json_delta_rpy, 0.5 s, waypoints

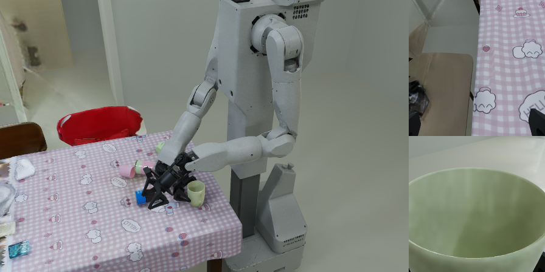R 354 155 51, -49 85 -17, 86 51 3, 88. L 606 295 234, 80 8 -60, -1 -99 -14, 89. Base. Head 0 66. Camera 843 1433 1320, -32 -76 -56, -92 39 0

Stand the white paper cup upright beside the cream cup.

{"right": {"position": {"x": 25.8, "y": -64.6, "z": 40.3}, "rotation": {"roll": -3.6, "pitch": -1.5, "yaw": -4.2}, "grip": 1.00}}
